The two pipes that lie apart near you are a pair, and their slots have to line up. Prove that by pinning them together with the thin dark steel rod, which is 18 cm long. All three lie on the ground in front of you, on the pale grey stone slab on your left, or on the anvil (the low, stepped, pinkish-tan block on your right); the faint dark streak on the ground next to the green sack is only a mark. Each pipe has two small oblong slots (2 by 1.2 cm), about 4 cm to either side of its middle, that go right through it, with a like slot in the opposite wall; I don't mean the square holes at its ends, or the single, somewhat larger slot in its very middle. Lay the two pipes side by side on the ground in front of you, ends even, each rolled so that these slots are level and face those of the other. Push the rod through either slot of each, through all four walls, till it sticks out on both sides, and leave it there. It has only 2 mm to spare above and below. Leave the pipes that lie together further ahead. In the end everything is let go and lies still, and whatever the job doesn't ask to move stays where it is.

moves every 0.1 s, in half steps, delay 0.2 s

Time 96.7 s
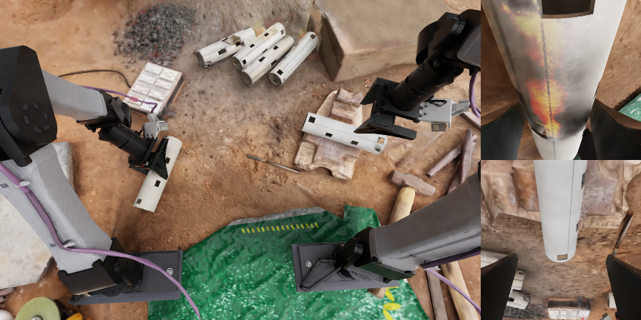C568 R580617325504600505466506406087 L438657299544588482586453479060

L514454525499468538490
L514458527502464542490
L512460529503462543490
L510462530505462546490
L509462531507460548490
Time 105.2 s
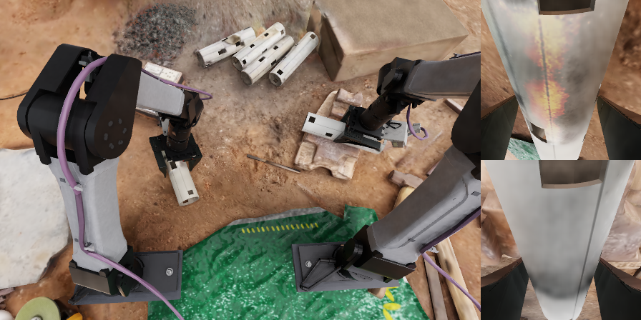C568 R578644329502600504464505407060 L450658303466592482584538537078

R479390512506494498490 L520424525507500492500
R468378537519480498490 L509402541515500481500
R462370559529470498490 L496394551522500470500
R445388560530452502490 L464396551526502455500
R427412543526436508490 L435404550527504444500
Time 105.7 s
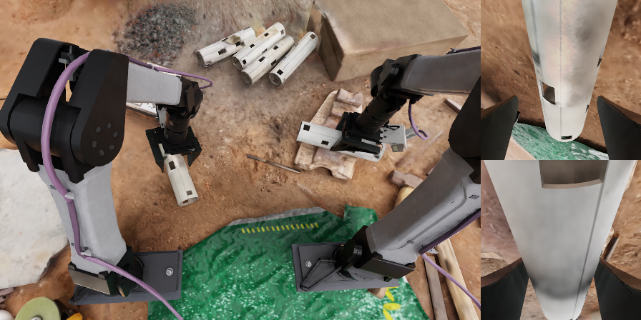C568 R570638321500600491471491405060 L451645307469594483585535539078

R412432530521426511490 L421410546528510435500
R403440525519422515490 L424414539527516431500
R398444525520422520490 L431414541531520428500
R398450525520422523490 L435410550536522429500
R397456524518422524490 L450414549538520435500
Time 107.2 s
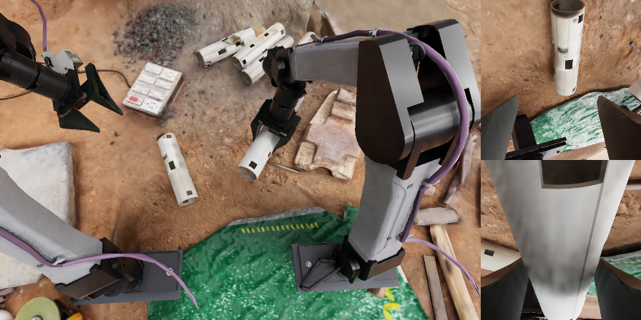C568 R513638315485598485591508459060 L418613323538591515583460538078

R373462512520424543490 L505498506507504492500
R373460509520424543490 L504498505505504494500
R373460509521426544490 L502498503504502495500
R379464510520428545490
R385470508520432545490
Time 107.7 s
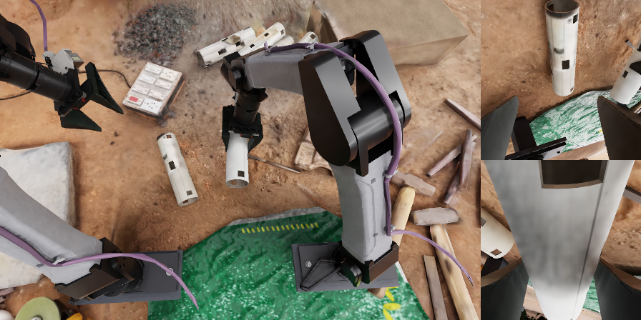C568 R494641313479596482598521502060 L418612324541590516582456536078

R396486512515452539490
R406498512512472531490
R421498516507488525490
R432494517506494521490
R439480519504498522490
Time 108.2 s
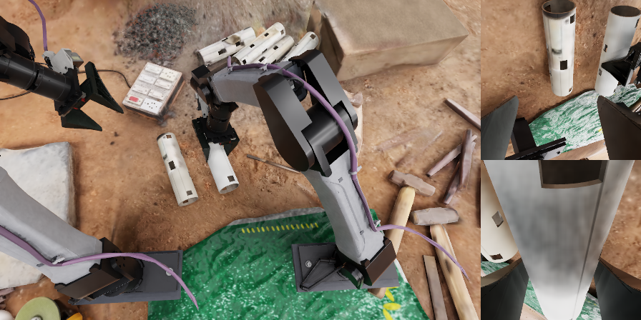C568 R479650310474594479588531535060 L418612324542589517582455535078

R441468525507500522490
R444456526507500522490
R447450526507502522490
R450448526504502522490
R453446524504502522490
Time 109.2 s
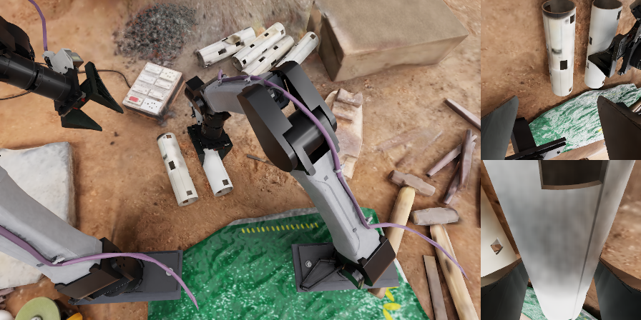C568 R474656310473594480587533537060 L418612324542589517582455535078

R483468508503500510490
R492476503
R495478504
R496478505
R496480505
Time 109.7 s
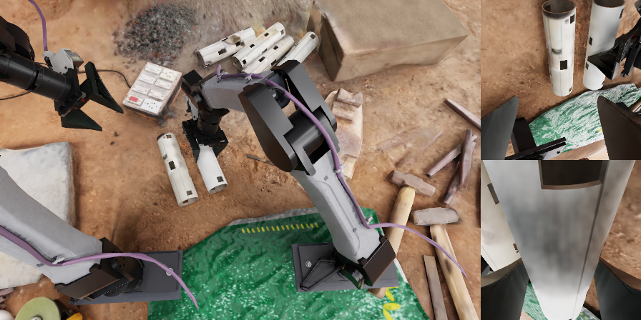C568 R471653311467592480585538537060 L418612324542589517582455535078

R498484504
R501492502
R505502496
R506508495
R506508495
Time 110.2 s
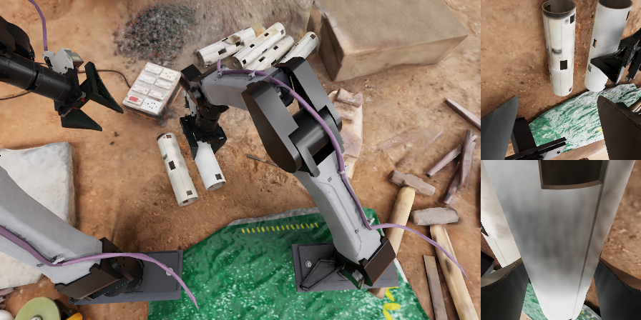C568 R469650313465592482584539538060 L418612324542589517582455535078

R506508495
R506508495
R505508496
R505508496
R503506498
R503506498
R498514494
R493520491496498498490
R486530485
R479540483
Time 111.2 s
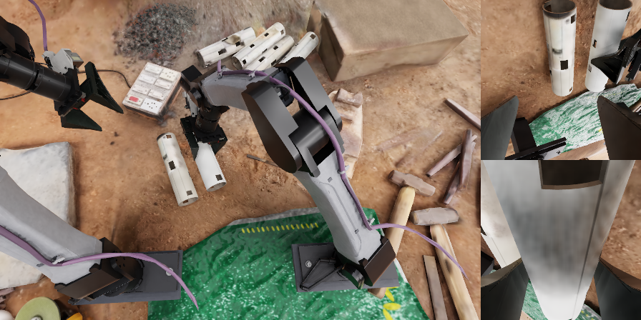C568 R470650312465592482584539538060 L418612324542589517582455535078

R478550482493498498490
R482560483493498498490
R489560489493500498490
R490552497
R490538503
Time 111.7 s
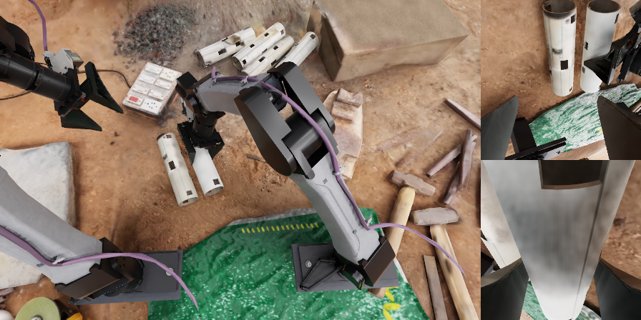C568 R468653309466592480584539538060 L418612324542589517582455535078

R493536501
R496536498
R496536498
R496534498
R496534498
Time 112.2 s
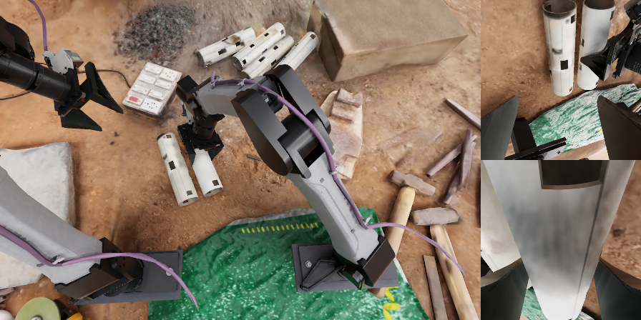C568 R467655309466592480584539538060 L418612324542589517582455535078

R496534498
R496532498
R494524499
R494512502
R497512502
R500512500
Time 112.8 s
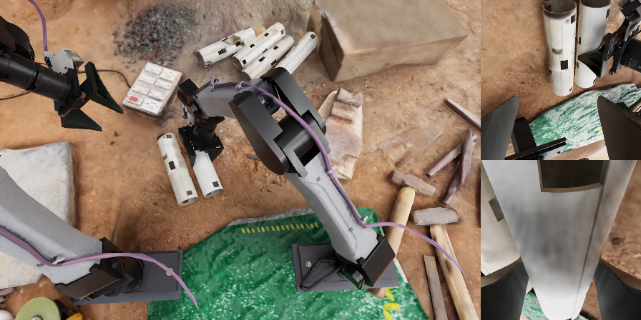C568 R467658309466591479584540537060 L418612324542589517582455535078

R502510499
R503510498
R503510500
R504510499
R503510498
R503510498
R504510499
R504510499
R504508499
R501504502
R498500504500500500490
R496500505
R498502507
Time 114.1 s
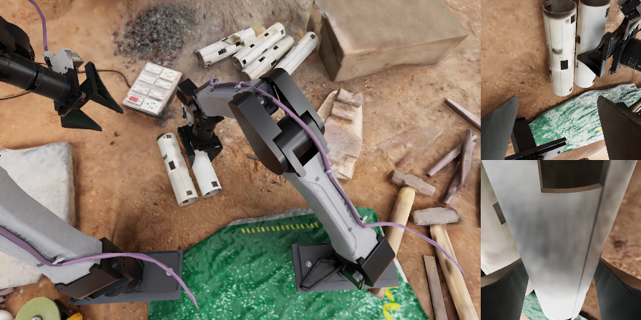C568 R466658309465591478583541537060 L418612324542589517582455535078

R499502506
R501502504
R501502504502500499516
R502502503502500499516
R501502504502500499515
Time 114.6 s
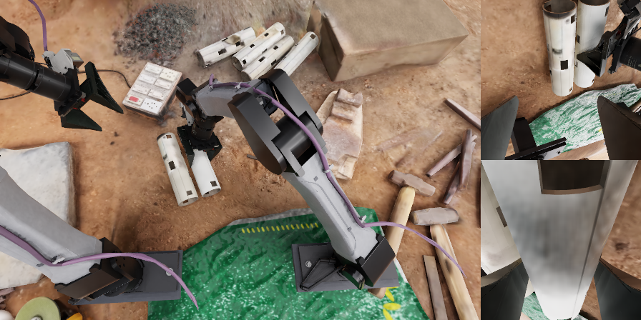C568 R465658309465591478583541537060 L418612324542589517582455535078

R510500497
R510500497
R510500497
R509500498
R512486503
R518474507
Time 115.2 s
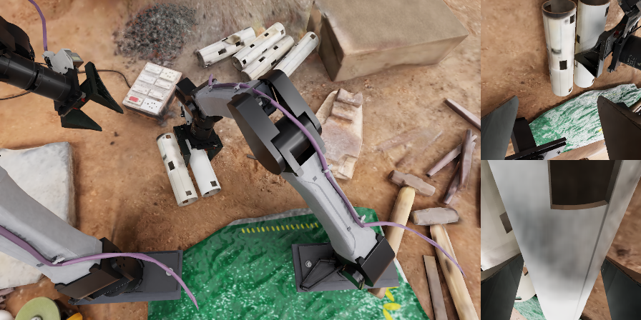C568 R464658310464591479583542537075 L418612324542589517582455535078

R525436516
R532400528
R532366538509504505500
R529342554515510509500
R537364547511526504500
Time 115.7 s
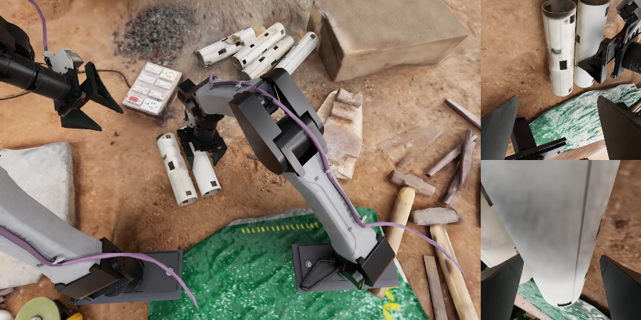C568 R469654306470591472585539535075 L418612324542589517582455535078

R544396534507538499500
R561440516498554491494
R579472497489566483494
R582488495487574480493
R584486494487576480500
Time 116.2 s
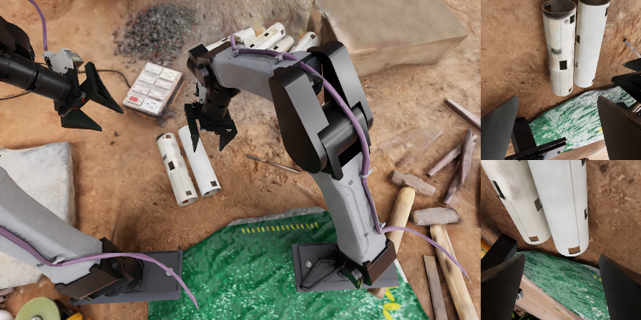C568 R478635311466592480592538515070 L418612324542589517582455535078

R580482496488578481495
R580480499489580483500
R580484499489580483495
R580486496489582483500
R580488496491582485495
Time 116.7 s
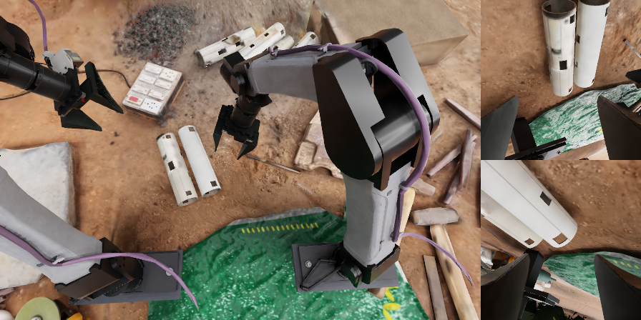C568 R491635309468594485592527472063 L418612324542589517582455535078

R582490495491582485500
R582490495490582487495
R582494492490582487500
R582494492490582487495
R582496492490580487500
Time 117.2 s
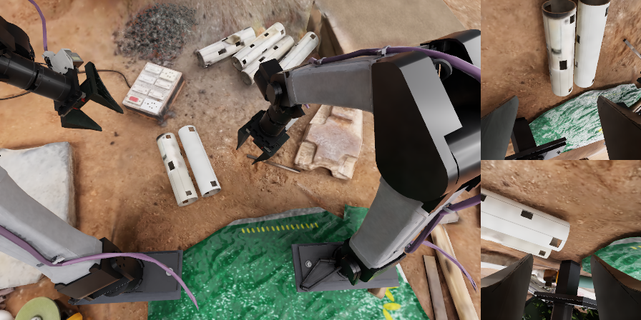C568 R506635307470595492566515426055 L418612324542589517582455535078

R582496492491580489495
R584498491493582491500
R584500488493582491495
R584500488491582492500
R583502486492580493495
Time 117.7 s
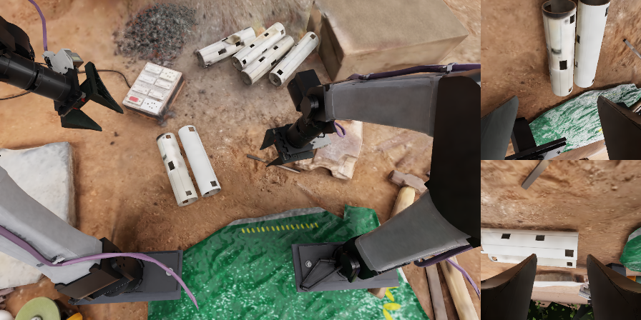C568 R519635305473596499528506404048 L418612324542589517582455535078

R583504486492580493500
R582516485494572495500
R583526486495562494500
R575536483495542494500
R565540483498524494500
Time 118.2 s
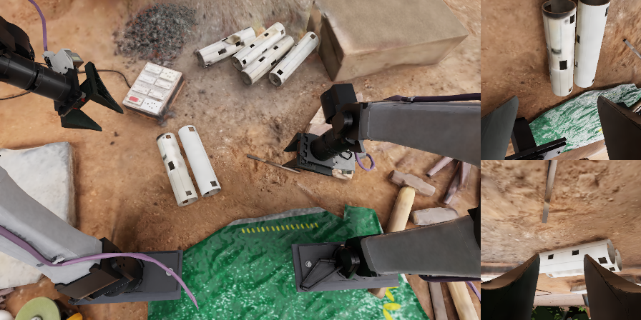C568 R534636304475597506480501402043 L418612324542589517582455535078

R549538482499510496500
R539538475496504495500
R528532471494500495500
R523524474495500496500
R517518477
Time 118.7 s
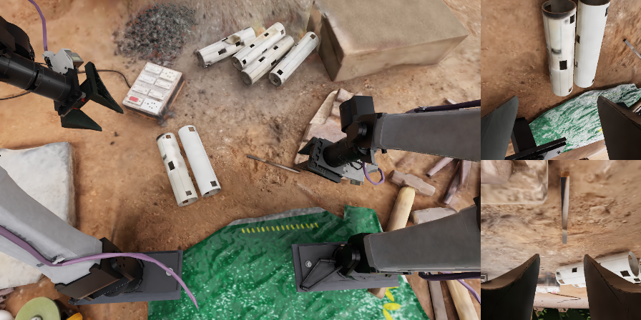C568 R543642305477597510466501406043 L418612324542589517582455535078

R514514476
R512512476
R512512476
R511512479
R511512479
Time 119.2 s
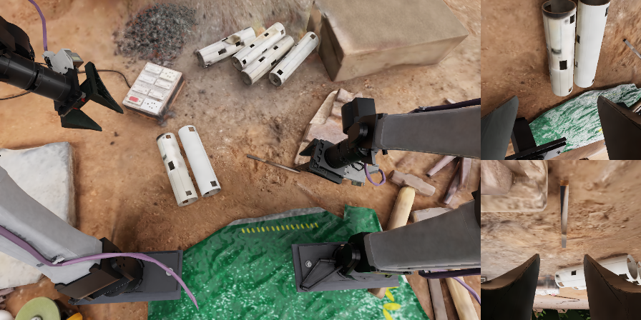C568 R544643304477597509466501406043 L418612324542589517582455535078

R511508484
R507504492
R506500498
R503500500
hold
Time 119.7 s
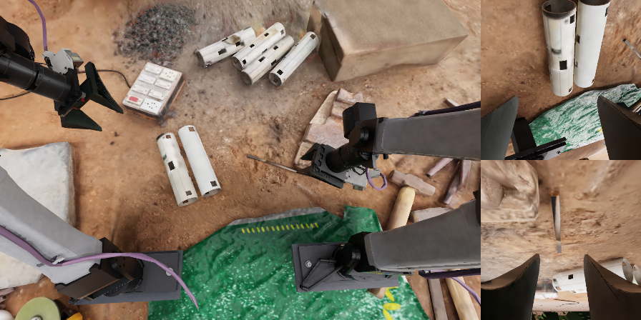C568 R545644301478597507466499406043 L418612324542589517582455535078

hold
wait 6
R498508504502500499490
R495520506500500497490
R491538505498498497484
R489556499492500496489
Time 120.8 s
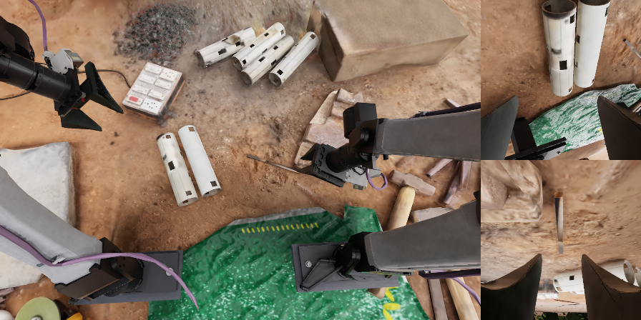C568 R546644303479597510466502406036 L418612324542589517582455535078

R487564490489500499490
R487560487489500499495
R491550485489500499500
R491542485490500500500
R492534486492500499500
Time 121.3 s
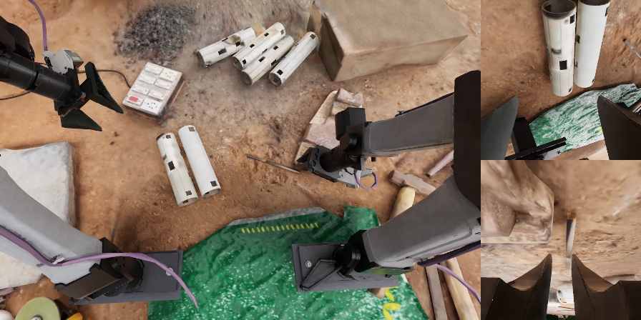C568 R545653305481597511466504406019 L418612324542589517582455535078

R492528486493500501500
R492522486493500501500
R491520485491498502500
R491516485491498502500
R492514486493498501500
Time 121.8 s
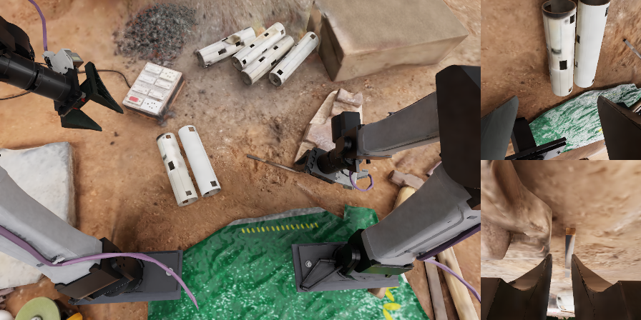C568 R545657305481598511466504406018 L418612324542589517582455535078

R491512489493500501500
R491512489493500501500
R493510491
R496506495
hold
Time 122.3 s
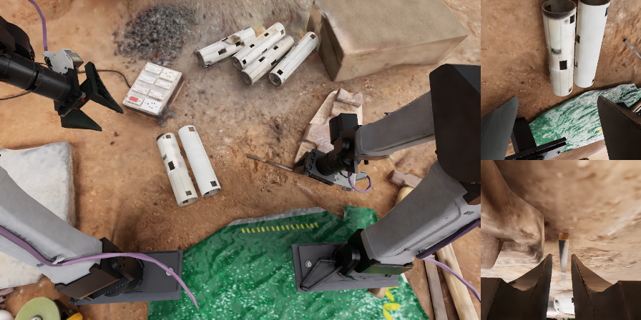C568 R545658304481598508466501406018 L418612324542589517582455535078

hold
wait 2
R500502503
R502506503
R502510503
R502510506
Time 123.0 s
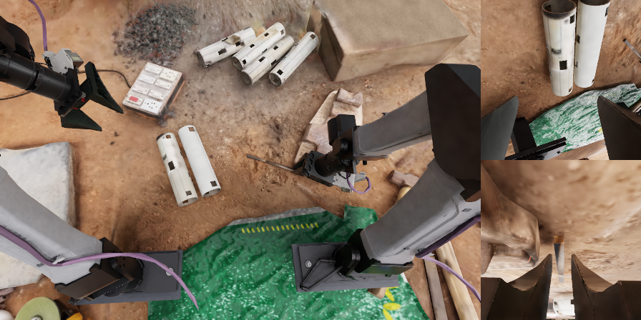C568 R544659303481598506466499406018 L418612324542589517582455535078

R502508506
R502508506
R502504506
R501502504
R502500506503500500482
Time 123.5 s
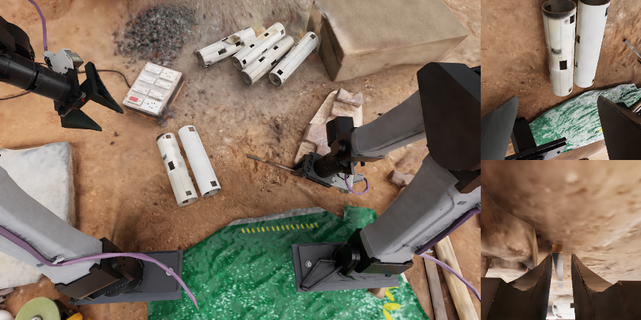C568 R544661303481598506466499406018 L418612324542589517582455535078

R502500506503500500482
R502500503503500500492
R501500502502498499492
R501500502502498499492
R501480502
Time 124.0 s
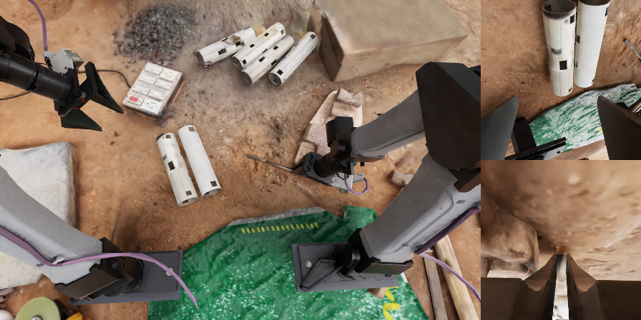C568 R544661303481598506466499406009 L418612324542589517582455535078

R501460502
R499426508
R497398525508500501492
R488388550514492502492
R478392570517486502492
R461408593517468502492
R445420606514454502492
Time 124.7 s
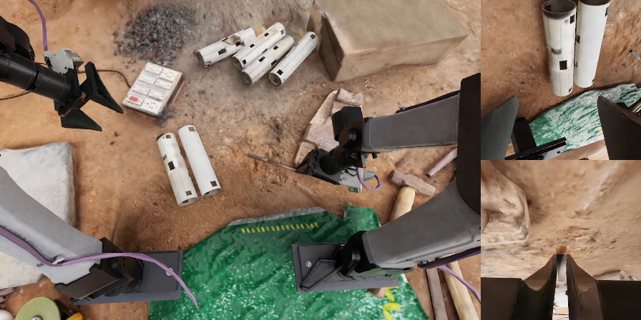C568 R544649301482598500467494406009 L418612324542589517582455535078

R433434623512442503492
R425450622507436502492
R422456621506432505492
R420456622508430507492
R430458609509438508492
